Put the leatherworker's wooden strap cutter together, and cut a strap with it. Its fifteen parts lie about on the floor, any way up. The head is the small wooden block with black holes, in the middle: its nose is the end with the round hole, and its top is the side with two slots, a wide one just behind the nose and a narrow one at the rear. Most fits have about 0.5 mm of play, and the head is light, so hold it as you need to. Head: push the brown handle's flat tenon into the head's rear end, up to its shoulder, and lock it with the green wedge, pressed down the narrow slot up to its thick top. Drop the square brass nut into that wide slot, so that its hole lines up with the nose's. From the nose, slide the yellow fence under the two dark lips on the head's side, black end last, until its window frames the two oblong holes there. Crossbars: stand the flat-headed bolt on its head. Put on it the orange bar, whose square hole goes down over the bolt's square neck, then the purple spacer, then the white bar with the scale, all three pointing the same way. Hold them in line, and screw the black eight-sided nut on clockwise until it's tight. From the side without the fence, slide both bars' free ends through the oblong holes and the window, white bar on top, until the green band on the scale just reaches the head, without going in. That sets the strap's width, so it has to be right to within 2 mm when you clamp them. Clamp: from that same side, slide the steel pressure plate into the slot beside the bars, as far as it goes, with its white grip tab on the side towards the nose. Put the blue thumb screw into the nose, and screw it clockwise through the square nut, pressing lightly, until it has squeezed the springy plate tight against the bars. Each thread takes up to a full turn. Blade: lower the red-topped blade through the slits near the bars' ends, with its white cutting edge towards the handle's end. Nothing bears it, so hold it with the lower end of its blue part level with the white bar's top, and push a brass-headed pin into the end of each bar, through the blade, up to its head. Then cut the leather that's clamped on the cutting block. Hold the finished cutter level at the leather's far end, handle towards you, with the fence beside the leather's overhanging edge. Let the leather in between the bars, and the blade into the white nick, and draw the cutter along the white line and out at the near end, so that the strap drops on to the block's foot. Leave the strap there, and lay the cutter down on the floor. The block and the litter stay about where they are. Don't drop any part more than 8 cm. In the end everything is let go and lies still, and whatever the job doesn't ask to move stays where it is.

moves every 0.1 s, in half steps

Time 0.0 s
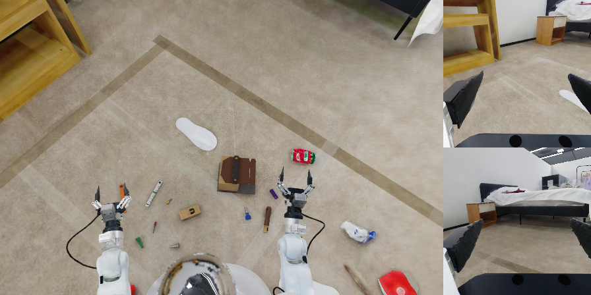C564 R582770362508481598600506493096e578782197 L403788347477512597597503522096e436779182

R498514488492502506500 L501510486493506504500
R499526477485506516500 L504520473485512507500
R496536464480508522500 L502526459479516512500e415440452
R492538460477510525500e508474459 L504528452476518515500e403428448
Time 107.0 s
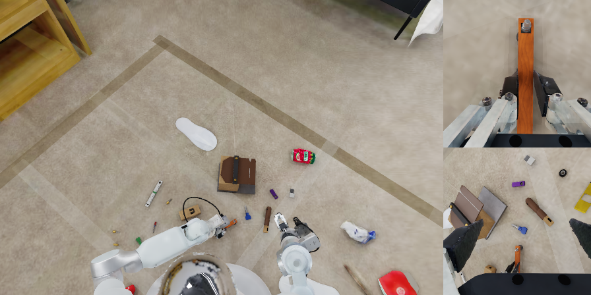C564 R575820317505582556549547427096e583773186 L515885319533592522554501416018e414782262

L485522476498494507490e490482532
L488518492
L496514501
L494512500
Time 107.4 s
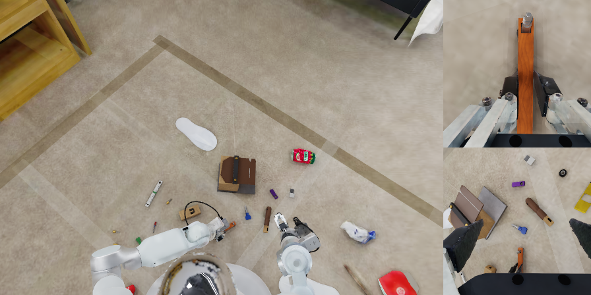C564 R575820317505582556549547427096e583773186 L514887317531592522555501417018e413780266

L493510498e499492514
L496504498e498492513
L493504501
L493504501
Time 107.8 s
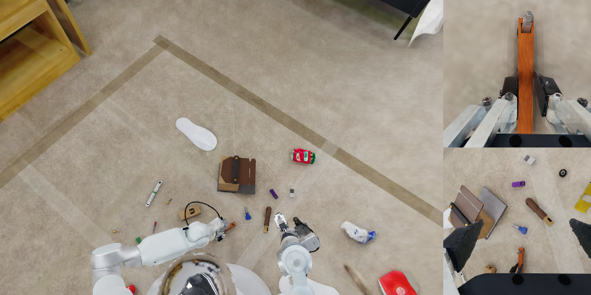C564 R575820317505582556549547427096e583773186 L514888317531592522555501417018e413779268

L494504500
L494504500
L496504498
hold
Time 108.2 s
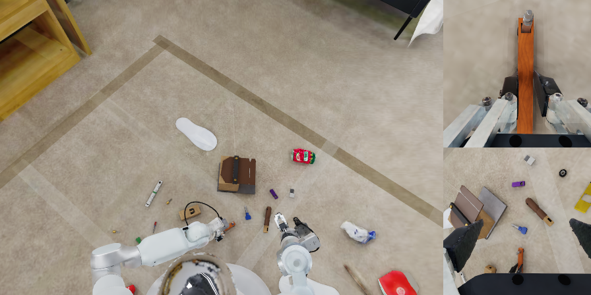C564 R575820317505582556549547427096e583773186 L514888317531593522555502417018e413779268

hold
hold
L497502503500510500490
L495502507500518500490
L489502518501526502490
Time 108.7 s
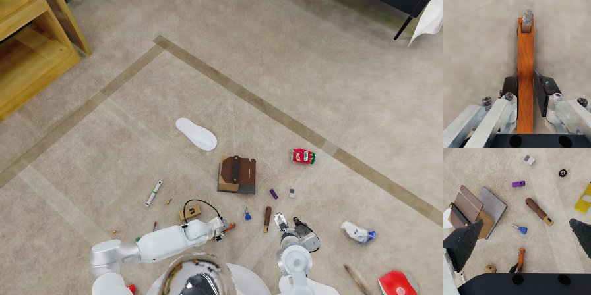C564 R575820317505582556549547427096e583773186 L514888318533592519547501412018e412777272

L489502518501530502490e497456568
L490502513501520502490e500462555
L490504513503520503490
L495504510500528500490
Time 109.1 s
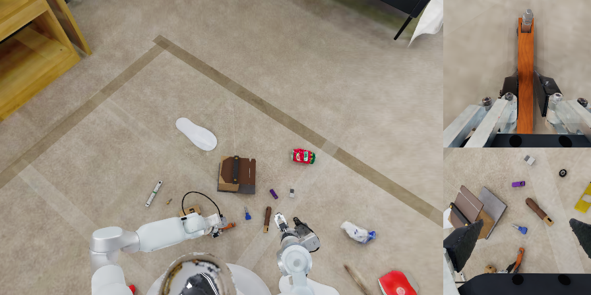C564 R575820317505582556549547427096e583773186 L513888320536592513531502405018e412770281

L493502511498522501490
L492502512500518503490
L496502508501520502490
L498502507501512502490
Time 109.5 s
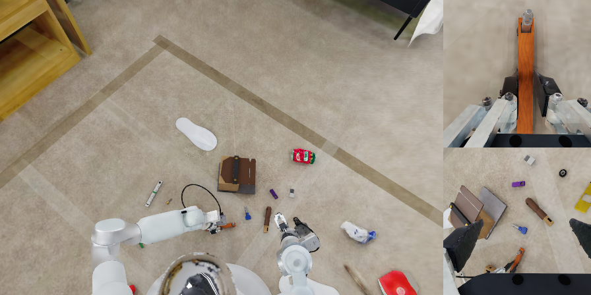C564 R575820317505582556549547427096e583773186 L512888323537592508518502402018e414766287

L498502504e504490515
Le503492510
hold
hold
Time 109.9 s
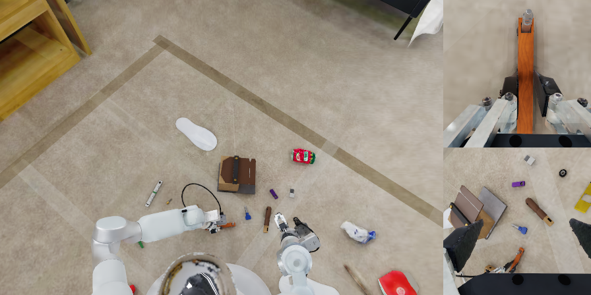C564 R575820317505582556549547427096e582773186 L512888323537592508517502402018e414765288

hold
R502514512497510505460 L499502498500500500515
R502528524495520510460 L499502498500500500515
R500540537493528514460 L493472498500500500513
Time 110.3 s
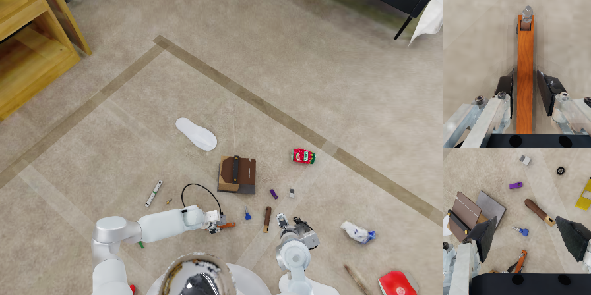C564 R576823320507584553539547421063e580777191 L511888322536593508517502401029e413765288

R499548543493532516471e487544571 L490440501500500500506
R501546544493532516483e501534570 L473434515500492497510
R504544539492526515492 L463444524502486496509
R500532531493520511500 L459464519502488499506e455468496
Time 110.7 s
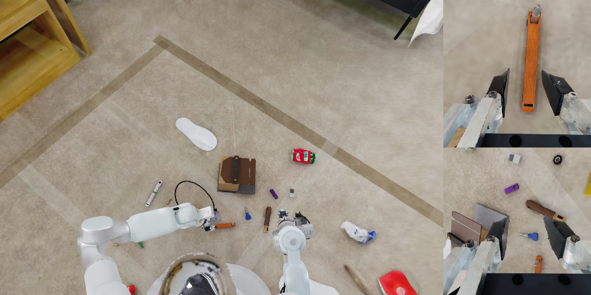C564 R577831327508587548519546413041e578784203 L504880324536593510522502403038e405760287

R499530527495520510500e508514543 L458478525502486496500e465472496
R499530527496520511500e518508543 L449490530502482496500
R505532527494520508500 L429500531502478499500
R503522519495512507500 L463496518502486499500
